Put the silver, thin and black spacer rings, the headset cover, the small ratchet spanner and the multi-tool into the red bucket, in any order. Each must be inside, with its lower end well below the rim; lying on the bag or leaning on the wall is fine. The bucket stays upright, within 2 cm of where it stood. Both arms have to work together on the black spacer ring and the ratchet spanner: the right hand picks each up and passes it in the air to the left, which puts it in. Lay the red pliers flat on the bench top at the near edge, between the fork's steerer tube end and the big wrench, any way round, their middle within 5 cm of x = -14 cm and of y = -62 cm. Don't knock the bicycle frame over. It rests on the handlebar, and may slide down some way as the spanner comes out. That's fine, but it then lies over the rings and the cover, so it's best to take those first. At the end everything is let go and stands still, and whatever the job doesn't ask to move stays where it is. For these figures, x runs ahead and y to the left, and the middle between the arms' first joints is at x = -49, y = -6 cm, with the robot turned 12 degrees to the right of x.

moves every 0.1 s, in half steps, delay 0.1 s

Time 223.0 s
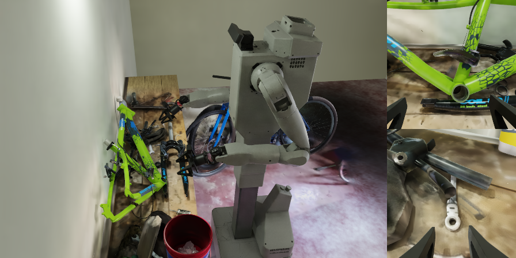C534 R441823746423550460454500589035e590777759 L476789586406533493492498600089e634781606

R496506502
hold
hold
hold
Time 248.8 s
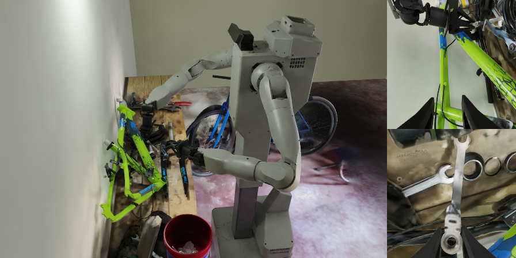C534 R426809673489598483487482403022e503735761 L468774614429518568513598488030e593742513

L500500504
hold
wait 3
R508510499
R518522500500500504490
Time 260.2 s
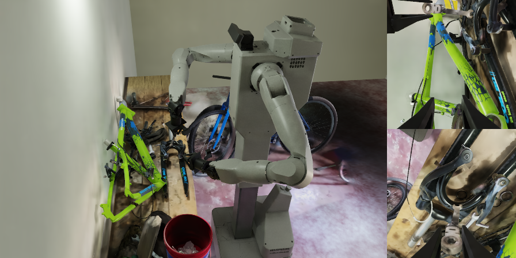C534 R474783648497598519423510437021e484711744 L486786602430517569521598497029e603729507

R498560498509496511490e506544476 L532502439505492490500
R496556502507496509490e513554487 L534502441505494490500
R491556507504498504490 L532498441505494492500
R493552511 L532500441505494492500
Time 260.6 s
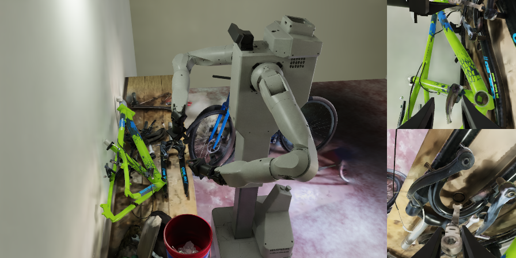C534 R473795648490596524424508436021e485718740 L491785590426517565526597504029e604715502

R487544513 L532500441507494493500
R483540514e525550512 L532500441507494493500
R489526511e525548510 L529500445505494492500
R505520509 L527504452503494492500
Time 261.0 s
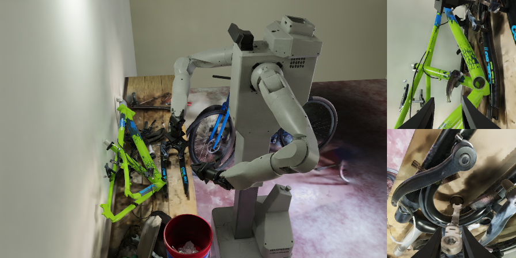C534 R469802650489596524424507436021e487723741 L496783579424515563529595512029e601701498

R512512505 L522502462503496492500
L512502479
R498498498e510518501 L512502481
Re512522501 L510500481502498498500
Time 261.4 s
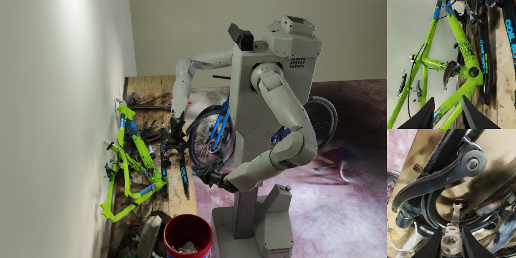C534 R470804651490596525424508436021e489727742 L499783573423517561532594514029e598691496

R504506500 L512502481
R507508507 L510502483500498498500
L507502485500498498500
R496496498 L507502485502498496500
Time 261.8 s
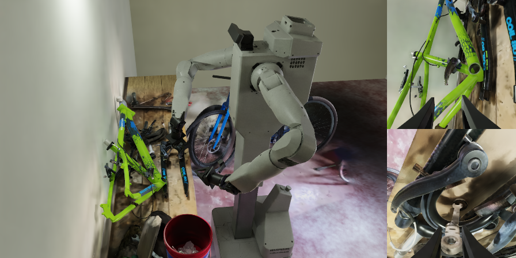C534 R471804651490596525424508436021e490729742 L501783570422517560532593516029e596688496

R498498498 L507502485
L507502489
Re506514501 L505502494
Re506512501 L504502498
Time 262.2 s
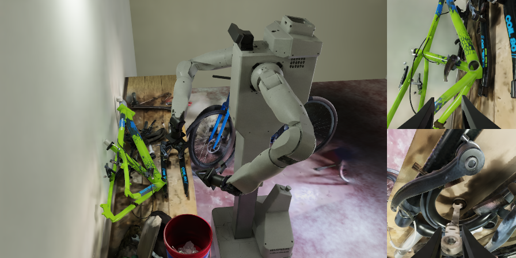C534 R470804651489596525424508436021e490730742 L502783567422517560533593517029e595686496

hold
hold
hold
hold
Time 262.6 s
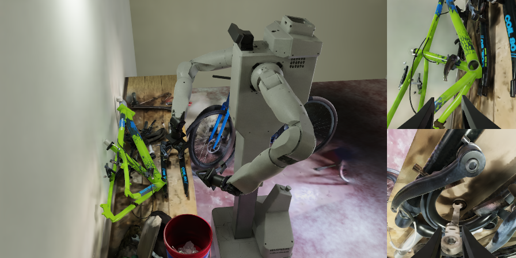C534 R471804651490596525424508436021e491731742 L502783567422517560533593517029e595685496

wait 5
R494504499508498503490
R488508499516498504490
R487510493514498503490
R487504485508498503490
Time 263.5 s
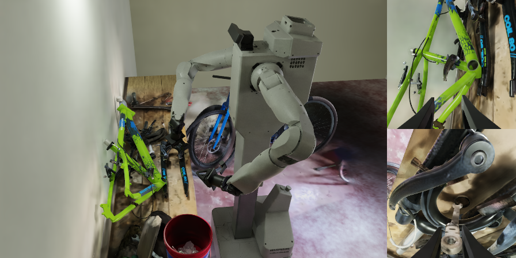C534 R469806652489594531424512436021e490730740 L502783567422517560533593517029e595685496

R491506491
R492508497
R496514500
R496516500e510522499
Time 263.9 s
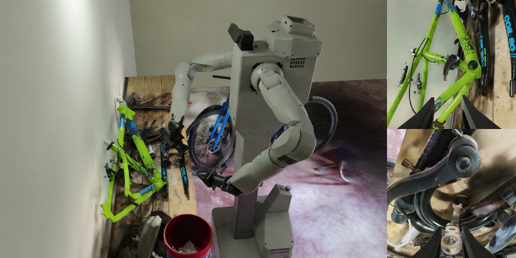C534 R468806651488594533424513436021e489730737 L502783567422517560533593517029e595685496

R496516500e510520499
R500516500
R498514500
R498514500
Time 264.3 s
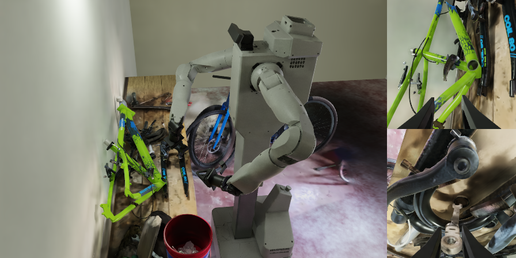C534 R468806650489594533424513436022e490732737 L502783567422517560533593517029e595685496

R498514500
R498514500
R498512500
R498514500
R498514500
R498514500
R503510492496500496490
R507506485491500491490
R510502477486504481490
R516500475481506472490
R514500477485510472490
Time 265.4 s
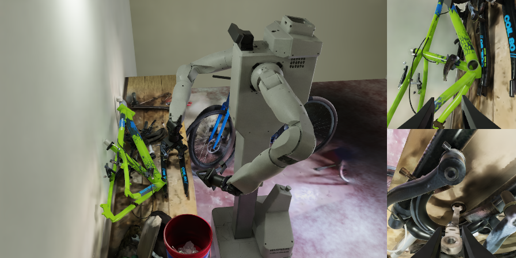C534 R468806647496596527425515436022e491734737 L502783567422517560533593517029e595685496

R510502477488512477490e497500490
R509502469492510481490e488490479
R512500463494508481490
R512500455494502483490
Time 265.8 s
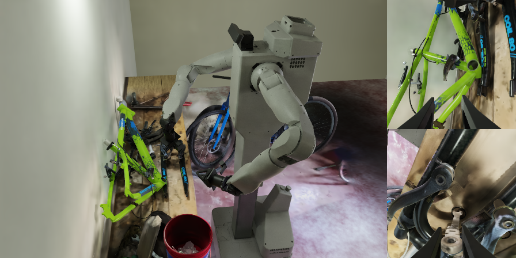C534 R468805643512598519422521441021e491735736 L502783567422517560533593517029e595685496

R512500453493500485490
R516504453499500492490e482486460
R518504454502502498490e478478456
R517502449502504504490
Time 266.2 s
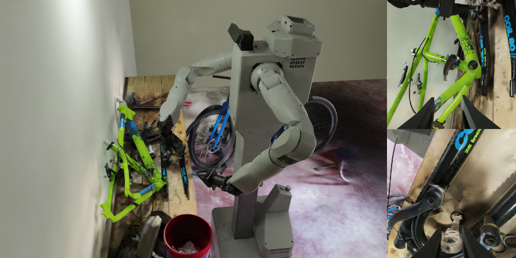C534 R470805636519597517423525441022e490735729 L502783567422517560533593517029e595685496

R517502449502504504490
R517502449502504502490
R517502447
R517500445e491492451
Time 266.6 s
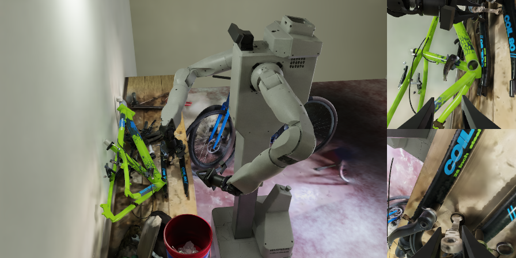C534 R473806627518597517421524444022e488734721 L502783567422517560533593517029e595685496

R517498445e493490451
R515498443498500500490
R516498441
R517498443
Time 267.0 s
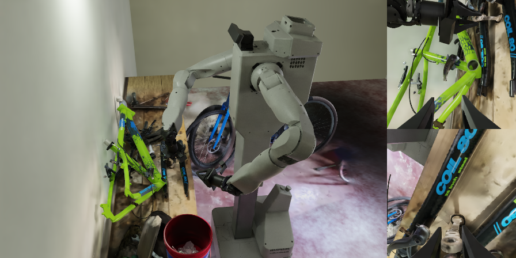C534 R475806618517597518421524444022e487733713 L502783567422517560533593517029e595685496

R519498446496500498490
R519498446
R519500448
R519500448
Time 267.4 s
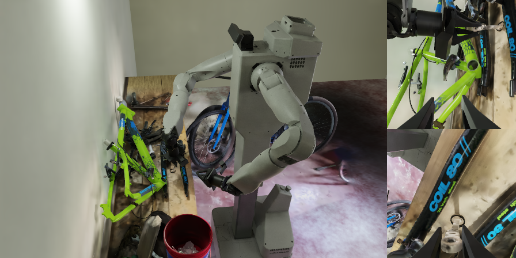C534 R477806609517597517421523444021e487734705 L502783567422517560533593517029e595685496

R521500448
R521500448498502498490
R521500448
R515482467e494482473
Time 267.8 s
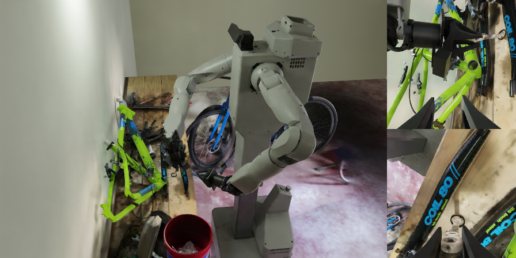C534 R479806601517597516420523444022e488734698 L502783567422517560533593517029e595685496

R511462485e485468493
R500448496
R492444499
R496466500
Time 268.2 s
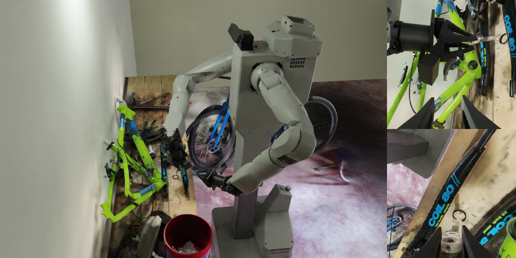C534 R480800598518597516420523444022e487731695 L502783567422517560533593517029e595685496

R502486500
R504498498
R506500499
R506500499
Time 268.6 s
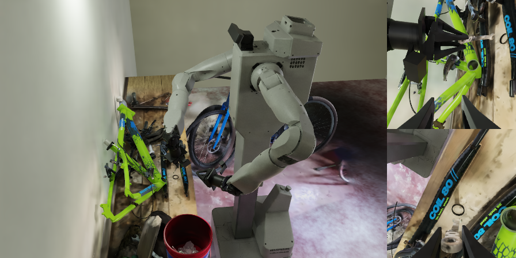C534 R479796597517597515420523444021e485729695 L502783567422517560533593517029e595685496

R506498499
R504500498
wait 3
R495488508486508497490 L493498515506494499500
R489476515473518491490 L487496533514488497500
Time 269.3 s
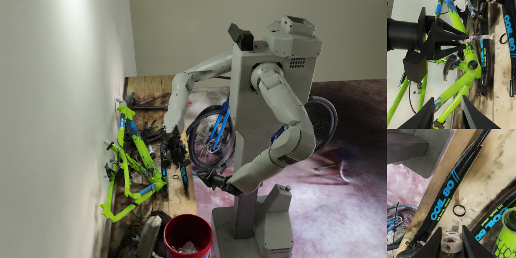C534 R480796597518597514420523445021e486729697 L502783567422517560534593518029e596686496

R483474529467524489490 L484494545518486498500
R476484540471526491490 L483490551520488500500
R486488537471526491490e526542591 L480490544518488500500
R495486530469524489490e532548583 L478488544518488500500
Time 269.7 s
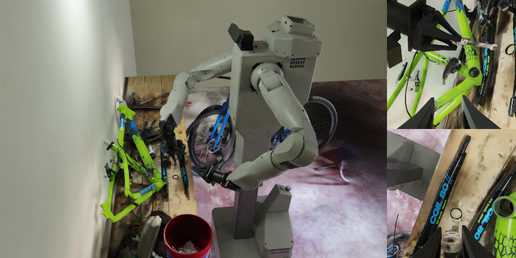C534 R476789600523596488413515453021e489737711 L500783574417513555534589531029e599694497

R493484527471524489490 L480490546518488500500
R492484525469524489490 L480490546518486500500
R496490526471524489490 L478490544518486500500
R500492526469524489490 L480488544518488500500
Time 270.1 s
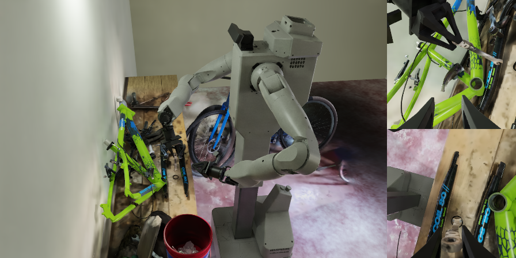C534 R474784604525590463407512465021e496746725 L497782582413508548532584543029e604706499

R502492524469522489490 L478488544518486500500
R502490522469522489490 L478488544518486500500
R502492522469524489490 L476488544518486500500
R504492520469522489490 L476490544520486500500
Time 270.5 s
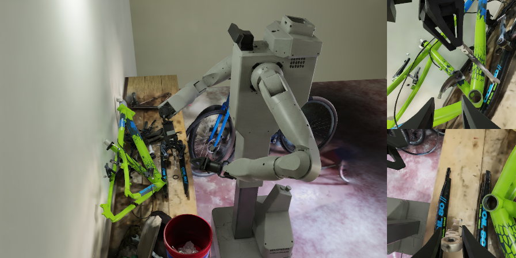C534 R473780607523577441403512478021e509758734 L493780590409504541529578555029e608719504

R504490520469522489490 L472490542520486498500
R502492520469524489490 L472492542522486498500
R502490520469524489490 L470492539514490499500e516578548
R504490516467522489490 L468492539508494501500e508572545
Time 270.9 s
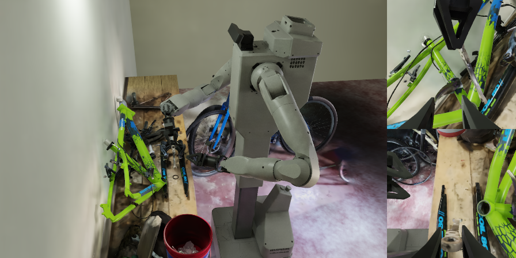C534 R471775611516561422401515492021e524768738 L489779597406501533525570567029e611733511

R504490516469520489490e573536515 L469496533
R503494512475518492490e559526514 L469494527
R503492510480514494490 L472494519
R499492510490508497490 L481496508
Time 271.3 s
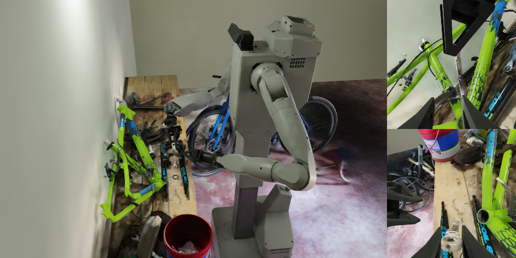C534 R471773614508544411402520502021e537775741 L484779604405500532524567570029e612743517

R499494506490506497490 L485498509
R500492502490506497490 L485500509
R500492504488508497490 L483498510
R502494502488508497490 L483496508
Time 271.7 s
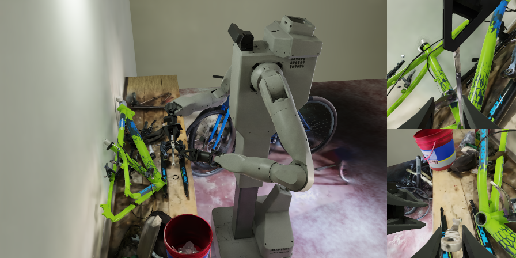C534 R470772615504538408403522505021e542777741 L481779605405500531523568570029e610746519

R500492502486508497490 L483498510
R500492500488508497490e520506504 L485500509
R502496500494504499490e509502507 L489498505
L494498503
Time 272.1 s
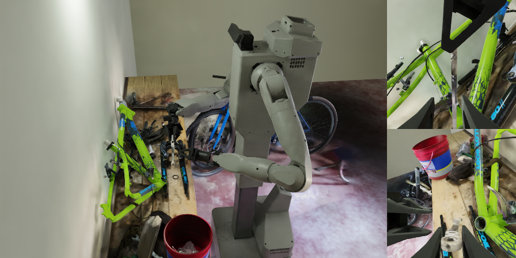C534 R470770616499531405404525509021e546779740 L479779607405500531523568570029e609749521

hold
hold
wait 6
L485502505
L471506509
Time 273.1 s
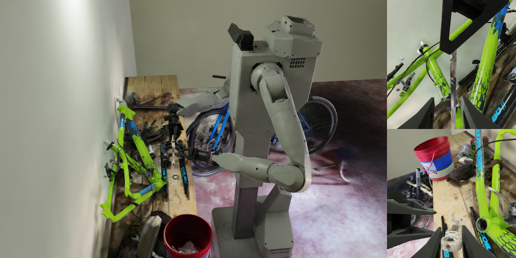C534 R470770616500530405404525508021e546779741 L478779607405500531523568570029e609750521

L461504512
L461502512
L461502512
L461504512
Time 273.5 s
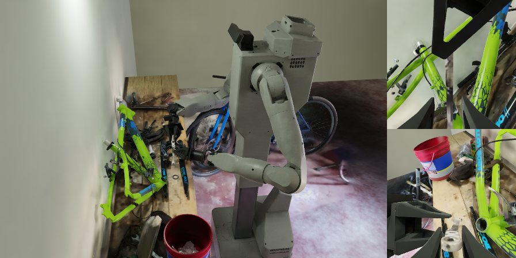C534 R470770616500530405404525508021e546779741 L471780609405500532523568570029e605755525

L475500508500500500471
L490496503500500502471
L498500500500500500483
L502500500500500500493
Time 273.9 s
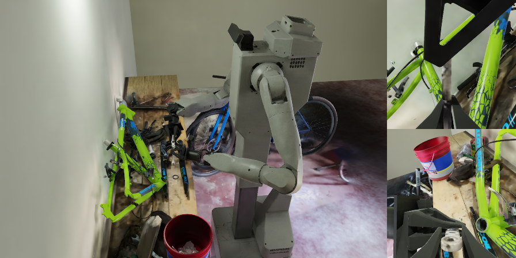C534 R470770616500530405403525508021e546779741 L467781611405500531523568570008e602758528

L502498500500500500493
L502500498500500500493
R500500500500502500521 L500502498
R500500500500502500521
R501484514500500500517e492490521
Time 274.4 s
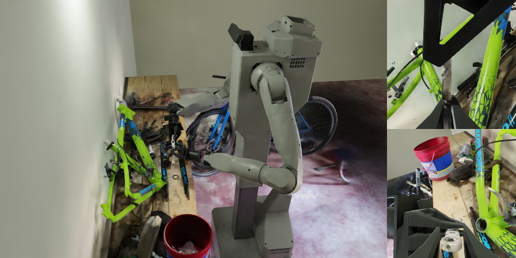C534 R470770616499530405403525508032e546779742 L467781611405500531523568570008e602758528

R499472530e489484535
R490494541514496503474 L523498492
R480522542527492507474 L546498486
R483538527535488509485 L544498460499500492493
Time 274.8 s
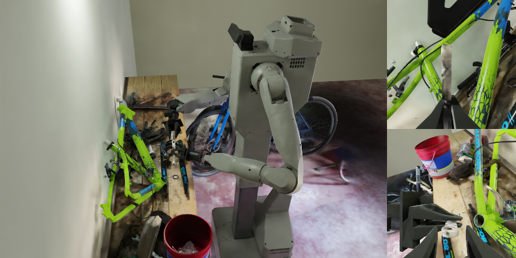C534 R470768621501535406403523508022e543776747 L469781610405500531523568569008e603756526

R485536515535490509500 L528498440498502482493
R485532505535490509500 L513490423494500477493
R488532499535488509500e427452511 L511484423492500477493e508412438
R488536497535488511500e425450507 L517490429492502473493e503408442
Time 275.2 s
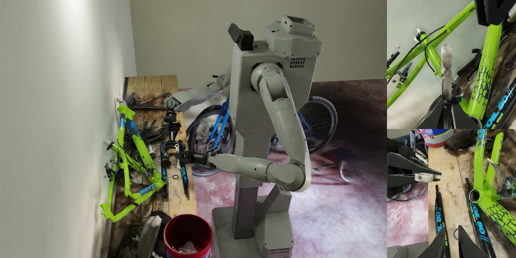C534 R469776623506557418401517504014e532769751 L474779598406512531531566568008e607743516

R482536500535490511500 L520500440493502471493
R482516502521494508500 L516502459494504477493
R486516497519494508500 L512496459494502479493
R494516495514496505500 L509496469496502484493
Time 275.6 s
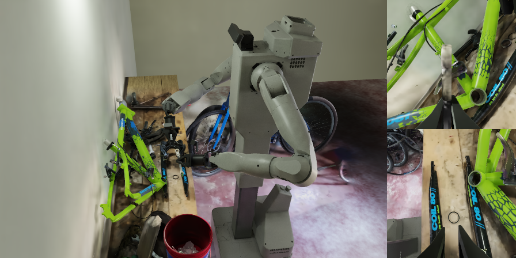C534 R468783623508572431401510500014e521761751 L476778587409529531542562566008e606726506

R497528492522494504500e455468490 L511498465494502479493
R495514493514496503500e464472495 L507498469496502482493
R491526491518494506500 L509496465494502479493
R487512493510498505500 L509496469494502481493
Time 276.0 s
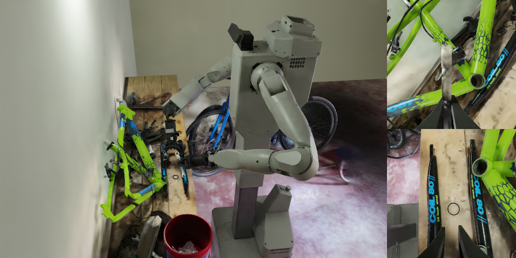C534 R469788622509580441400508496014e515757749 L477778580414541531551557564008e602713501

R495532487516496505500 L509496465494502479493
R503524488510496503500 L507494467496502482493
R502536484512496503500 L507496465494502479493
R497520490506498501500e481488488 L507494467494502481493
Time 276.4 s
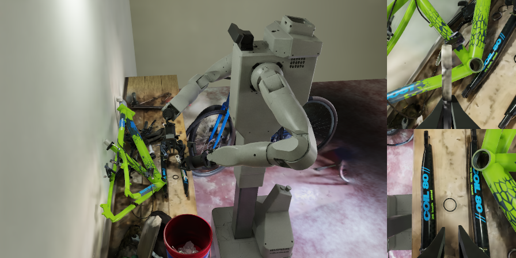C534 R469794621508585448400506494014e511755747 L479777573421554529559552562008e596697497

R497536486510496503500e476486482 L508494463494502479493
R497520490506498503500 L505494464496502482493
R496532484510498503500 L504490456494502479493
R499522488506498503500 L499488464494502483493
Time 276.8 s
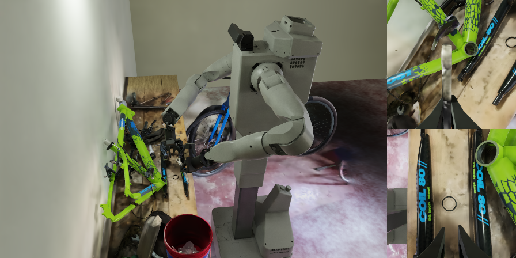C534 R469800619508588453400505493014e508754744 L481777567431566529567544560008e590680496

R502538482510496503500 L503488450492502477493
R504550480512496503500 L504486438493500469493
R500564478516494505500 L505484422489500465493
R504562476512496503500e484498458 L500480416489502471493
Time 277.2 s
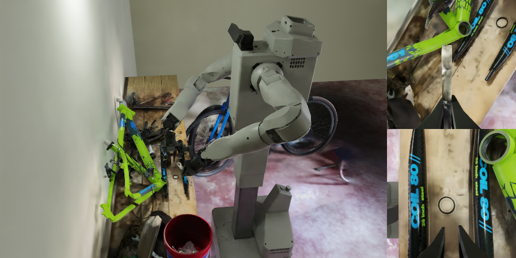C534 R469809617507591460401504490014e506754739 L484777558446580527575531558008e585666498

R500558478510496503500e487500463 L504482420491502471493
R494554481506498503500 L505486422492500475493
R496554482 L507488422494498479493
R499536486 L505486424495500485493
